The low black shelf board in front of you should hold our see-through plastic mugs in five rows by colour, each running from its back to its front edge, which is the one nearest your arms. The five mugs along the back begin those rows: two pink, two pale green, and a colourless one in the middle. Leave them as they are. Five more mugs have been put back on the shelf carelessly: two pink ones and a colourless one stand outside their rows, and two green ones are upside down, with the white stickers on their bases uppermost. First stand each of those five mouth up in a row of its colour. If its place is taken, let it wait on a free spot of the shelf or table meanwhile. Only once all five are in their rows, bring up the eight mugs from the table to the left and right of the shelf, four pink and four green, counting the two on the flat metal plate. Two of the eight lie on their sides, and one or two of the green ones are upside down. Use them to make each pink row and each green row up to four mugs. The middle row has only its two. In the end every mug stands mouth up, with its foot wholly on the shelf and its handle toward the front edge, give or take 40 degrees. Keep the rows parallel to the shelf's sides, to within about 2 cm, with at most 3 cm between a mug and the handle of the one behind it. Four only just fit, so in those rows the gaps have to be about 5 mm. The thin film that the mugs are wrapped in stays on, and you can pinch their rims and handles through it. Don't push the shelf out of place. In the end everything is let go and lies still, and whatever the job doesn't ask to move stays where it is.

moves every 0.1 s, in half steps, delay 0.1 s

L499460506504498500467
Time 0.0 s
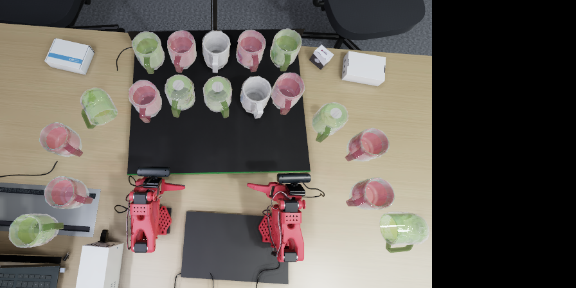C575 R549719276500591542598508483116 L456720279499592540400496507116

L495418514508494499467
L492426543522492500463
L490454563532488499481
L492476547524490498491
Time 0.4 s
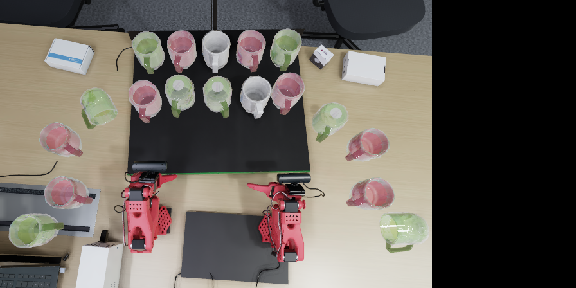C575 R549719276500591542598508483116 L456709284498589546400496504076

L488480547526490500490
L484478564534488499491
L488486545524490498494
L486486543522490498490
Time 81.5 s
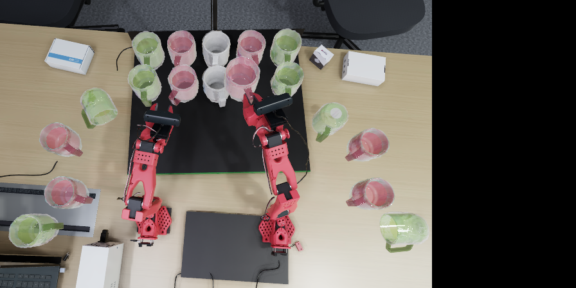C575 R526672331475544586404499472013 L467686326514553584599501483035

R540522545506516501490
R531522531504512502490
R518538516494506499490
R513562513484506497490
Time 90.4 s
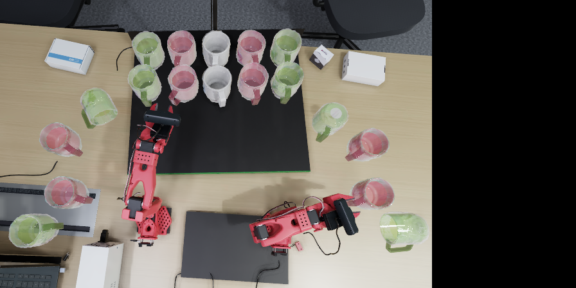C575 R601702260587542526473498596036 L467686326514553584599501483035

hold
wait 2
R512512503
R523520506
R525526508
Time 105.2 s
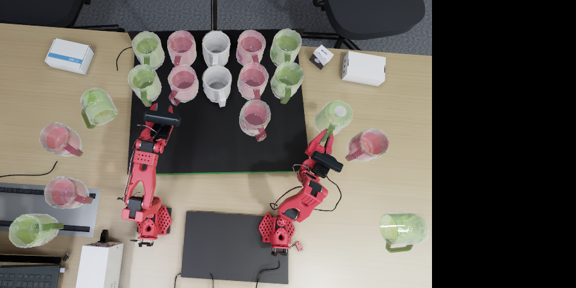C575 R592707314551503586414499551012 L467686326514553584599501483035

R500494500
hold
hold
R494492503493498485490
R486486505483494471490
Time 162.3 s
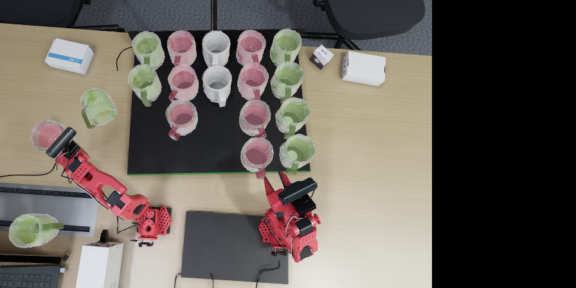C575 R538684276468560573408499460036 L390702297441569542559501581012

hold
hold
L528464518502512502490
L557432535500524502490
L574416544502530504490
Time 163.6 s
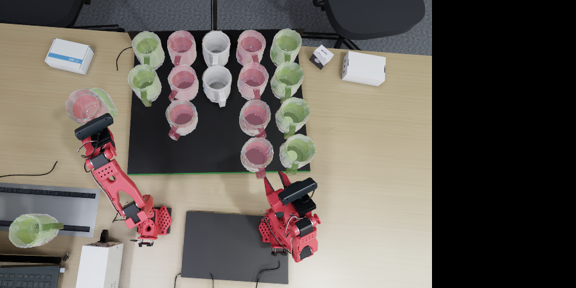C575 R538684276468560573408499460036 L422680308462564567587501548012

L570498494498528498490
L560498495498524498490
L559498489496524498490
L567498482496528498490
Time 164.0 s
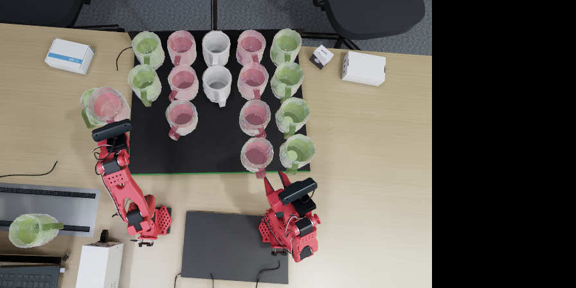C575 R538684276468560573408499460036 L435678308475564573595501532012

L555496485498524498490
L550500479496524498490
L560498473498530498490
L548496478500524500490
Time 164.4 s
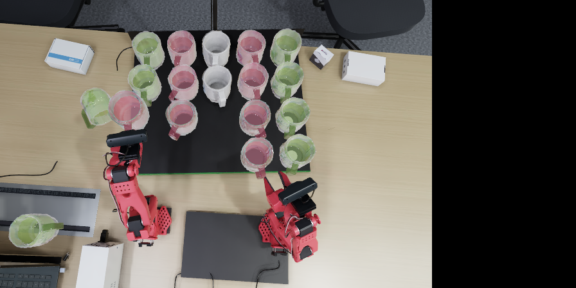C575 R538684276468560573408499460036 L447676304489563577599502513013

L544500474496524500490
L553498463496530498490
L538496473498522498490
L531496469498522500490
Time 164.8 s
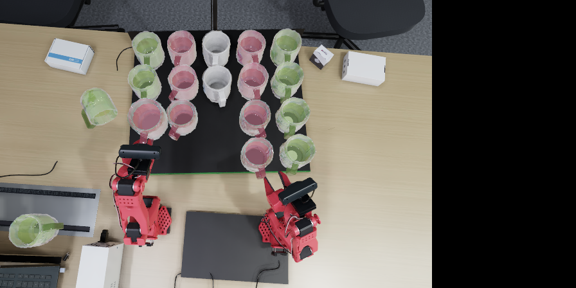C575 R538684276468560573408499460036 L457674298504563578600502494013

L544498456498532500490
L544498452506536499490
L534504455512532497490
L526536457500528500490
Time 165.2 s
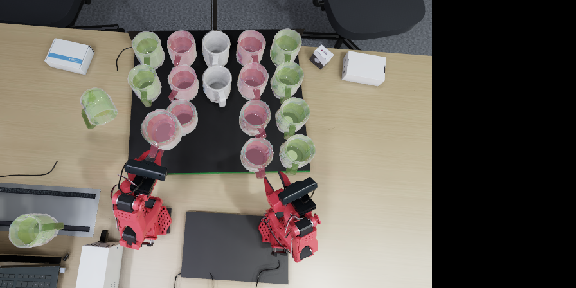C575 R538684276468560573408499460036 L463672291518560578597502476013

L521562462488526503490
L512548477486516505490
L505552491484508505490
L506570497479504508490
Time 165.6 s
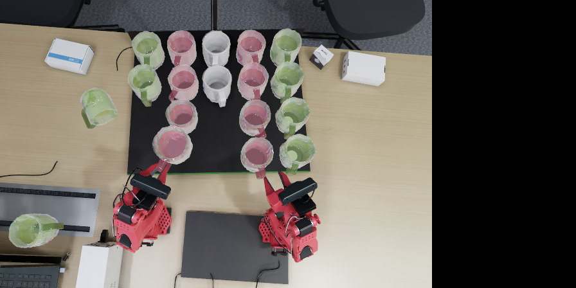C575 R538684276468560573408499460036 L468680283531560574592502460013

L506564499479504508490
L504554502486502505490
L505554506490502503490
L505552506490502505490
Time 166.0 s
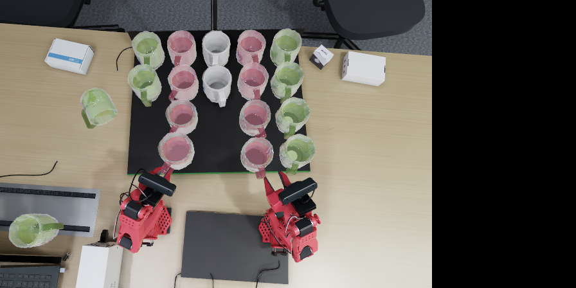C575 R538684276468560573408499460036 L468692283529569567591502458013

L504530502494502503490
L504524504
L505526506
L504528504
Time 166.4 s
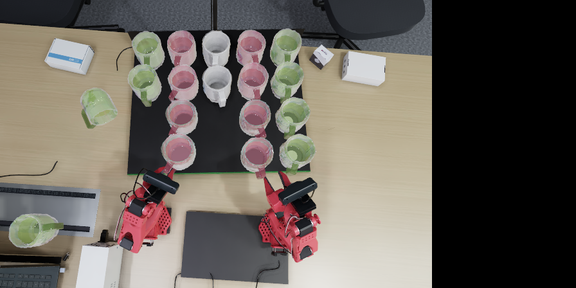C575 R538684276468560573408499460036 L469698284529570565591502458013

L502524504
L502516502
L502516502
L502516504
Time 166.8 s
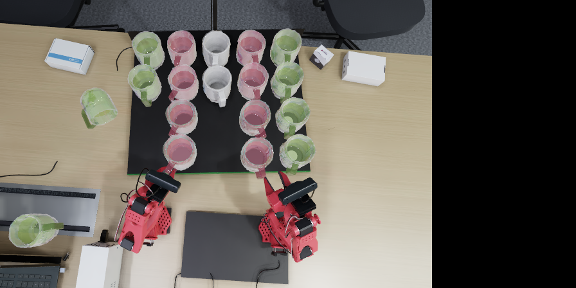C575 R538684276468560573408499460036 L469702285529570565591502458013

L504518504
L504518504
L502514502
L500508498
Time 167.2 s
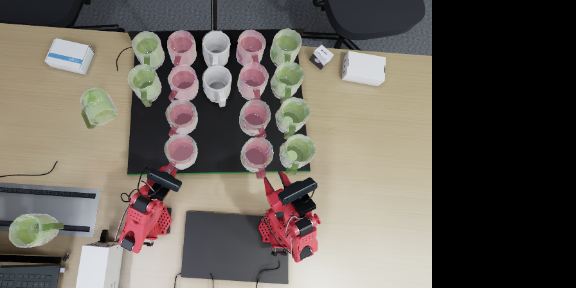C575 R538684276468560573408499460036 L470704286529570565591502458013

L502504498
L502504498
L500506498
L500506498
L500504498
hold
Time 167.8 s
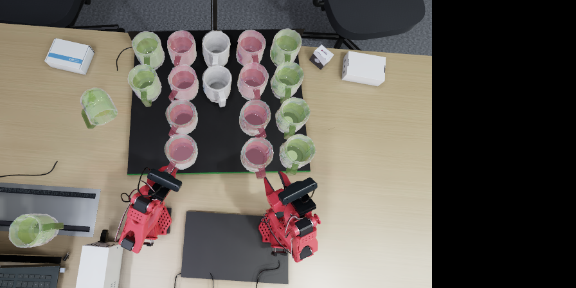C575 R538684276468560573408499460036 L470704286529570565591502458013

hold
L510504495498508500524
L517504492496514500524
L510502495498508500520
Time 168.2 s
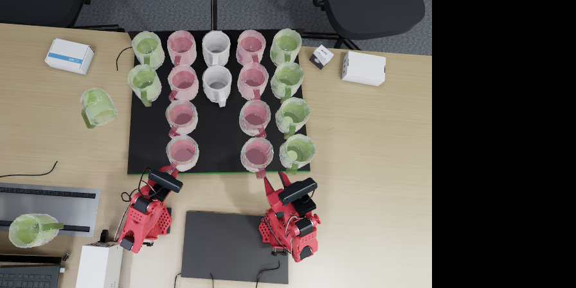C575 R538684276468560573408499460036 L471704285532570564589502454023

L502500498498502500505
L492472483502500500500
L483446467504500498500
L474448478508488495500
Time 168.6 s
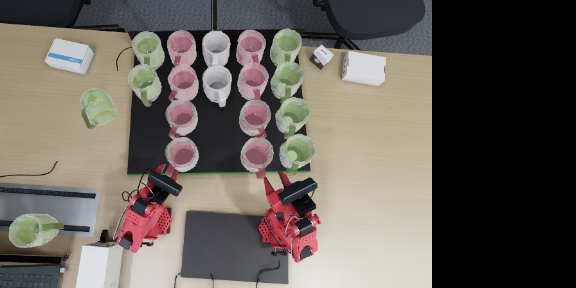C575 R538684276468560573408499460036 L471700283534569564588502452035

L469460495510478495500
L465484513506466497500
L464502525502462498500
L461510530500460500500
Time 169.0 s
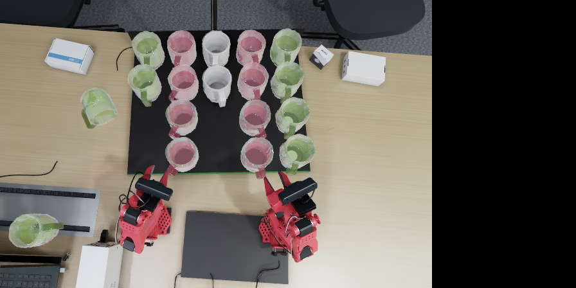C575 R538684276468560573408499460036 L465693283525562574594501467035

L456514528498460500500
L454514526498460500500
L452514522498462500500
L447514519498460500500
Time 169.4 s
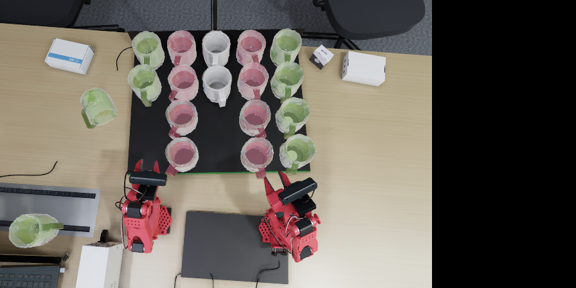C575 R538684276468560573408499460036 L456694289504560580600501495035

L445514515500462500500
L443514511500462500500
L442514507498462500500
L440516501498462500500
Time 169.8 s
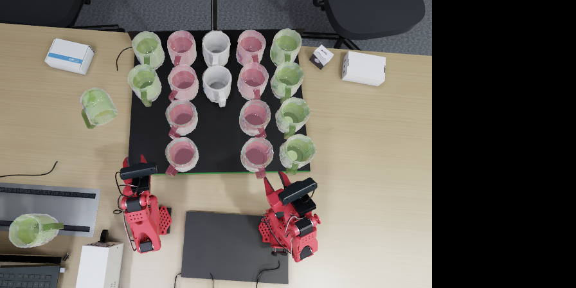C575 R538684276468560573408499460036 L445695292481557580597501523035

L438516498498460500500
L437516492498460500500
L436516486498462500500
L436514480500460500500
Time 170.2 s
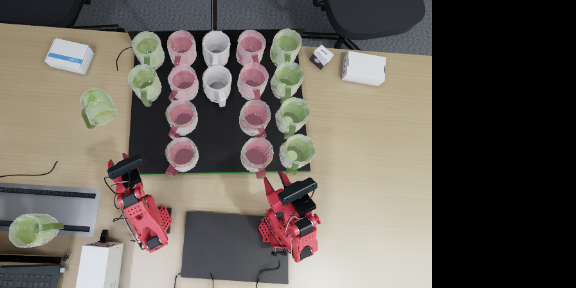C575 R538684276468560573408499460036 L432696291459555573587501549035

L438516476500462498500
L439516469498462498500
L439516465498462500500
L440516459500462500500
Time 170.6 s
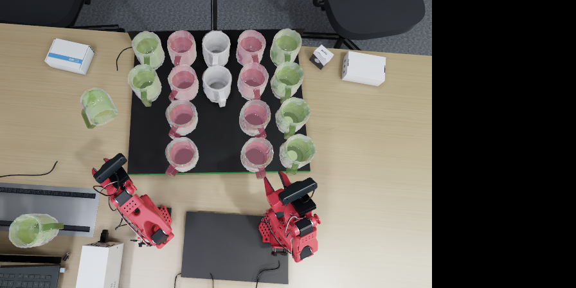C575 R538684276468560573408499460036 L419698286439552560570500571035

L444518455498462498500
L447514449498462500500
L449516446498462500500
L471514466498478498500
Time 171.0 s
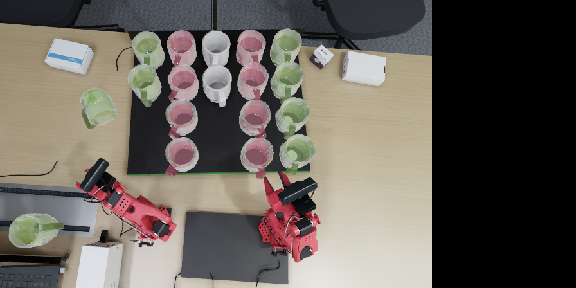C575 R538684276468560573408499460036 L407699277424550542548500588035

L474514462498478496500
L465514445500468498500
L474512458498476498500
L478512458498478500500
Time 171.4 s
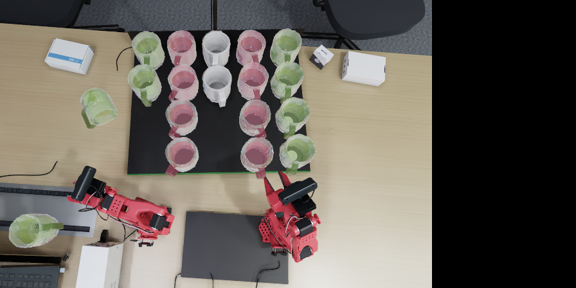C575 R538684276468560573408499460036 L400701269417550527531500595035

L471510440500470500500
L480510454498476498500
L484508455498478500500
L483508445498474500500
